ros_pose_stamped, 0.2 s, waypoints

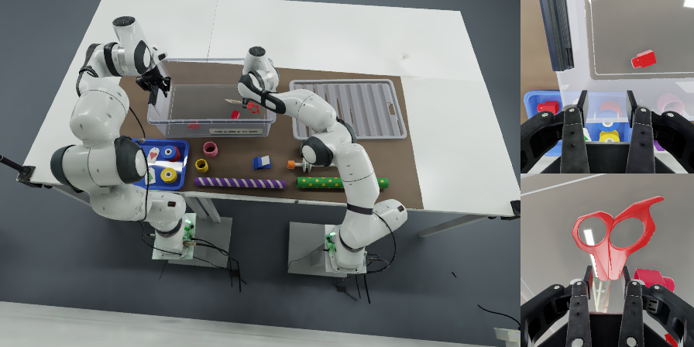R 627 124 55, 2 18 -98, -99 12 0, 37. L 490 473 251, -1 0 -100, 7 -100 0, 44. Camera -240 -4 1171, 39 2 -92, 7 -100 1
right_pose: {position: {x: 0.6267, y: 0.1236, z: 0.0549}, orientation: {x: -0.660, y: 0.746, z: 0.061, w: 0.066}}
right_gripper: {position: 0.0368}
left_pose: {position: {x: 0.4903, y: 0.4728, z: 0.2509}, orientation: {x: -0.999, y: -0.034, z: 0.003, w: 0.000}}
left_gripper: {position: 0.0435}

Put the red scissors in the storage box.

right_pose: {position: {x: 0.6355, y: 0.1246, z: 0.0333}, orientation: {x: -0.666, y: 0.739, z: 0.064, w: 0.076}}
right_gripper: {position: 0.0000}
left_pose: {position: {x: 0.4905, y: 0.4728, z: 0.2508}, orientation: {x: -0.999, y: -0.034, z: 0.003, w: 0.000}}
left_gripper: {position: 0.0441}
